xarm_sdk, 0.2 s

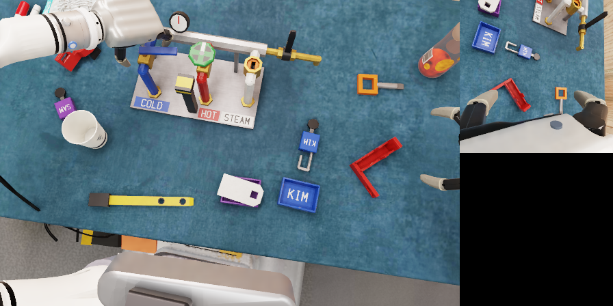R 305 -349 240, 30 53 -79, 90 11 41, 95, tips -2 43 126, -2 154 133, -9 86 77, -27 85 72, -46 91 69. L 443 172 152, -3 5 -100, 65 -75 -6, 74, tips -2 51 136, -2 143 144, 10 86 85, 28 87 81, 46 93 78. Camera 127 -52 755, 22 4 -97, 15 -99 -1
right.set_servo_cartesian([304.7, -349.0, 240.4, 152.4, -26.7, 110.0])
right.set_gripper_position(850)
right.move_thumb(-1.8, 43.2, 126.2)
right.move_index(-1.9, 154.5, 132.7)
right.move_middle(-8.9, 86.1, 77.0)
right.move_ring(-26.8, 85.4, 72.1)
right.move_little(-45.8, 90.5, 68.9)
left.set_servo_cartesian([442.6, 172.4, 152.1, -176.7, -0.4, 40.8])
left.set_gripper_position(662)
left.move_thumb(-2.2, 51.2, 135.6)
left.move_index(-1.7, 142.8, 144.2)
left.move_middle(9.8, 86.1, 85.2)
left.move_ring(27.7, 87.0, 80.6)
left.move_little(46.3, 93.1, 77.9)

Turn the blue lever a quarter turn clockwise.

left.set_servo_cartesian([434.5, 168.2, 152.1, -176.7, 0.1, 41.0])
left.set_gripper_position(644)
left.move_index(-1.7, 143.0, 144.2)
